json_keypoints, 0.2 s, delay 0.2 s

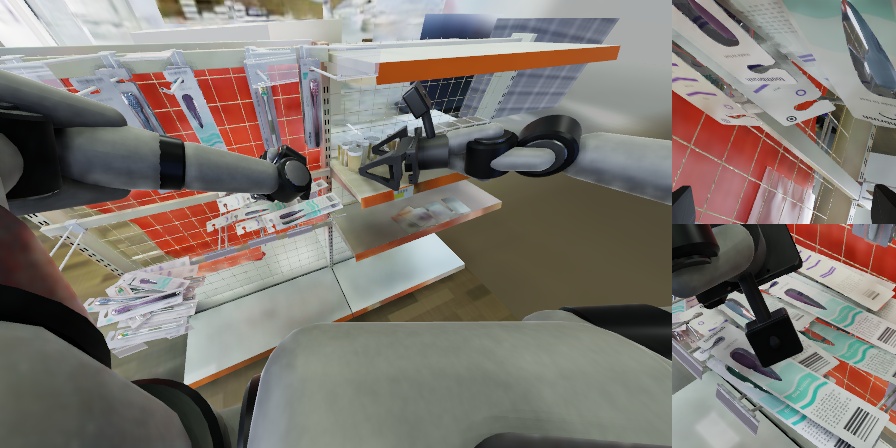R 436 -12 1022, 37 88 -31, 92 -39 0, 89. L 513 269 899, 33 64 -69, -94 13 -33, 62. Base. Camera 64 61 1222, 69 0 -72, -1 -100 0
{"right": {"points": [391.5, -116.9, 1059.4, 385.3, 9.2, 1021.5, 485.9, -32.9, 1021.8]}, "left": {"points": [473.6, 191.8, 982.6, 475.0, 273.9, 886.0, 551.7, 263.2, 912.7]}, "base": [0.0, 0.0, 0.000]}

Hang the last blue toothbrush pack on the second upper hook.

{"right": {"points": [391.5, -116.9, 1059.5, 385.3, 9.1, 1021.6, 485.9, -32.9, 1022.0]}, "left": {"points": [490.4, 201.3, 978.6, 474.2, 258.9, 866.6, 553.6, 265.2, 889.0]}}
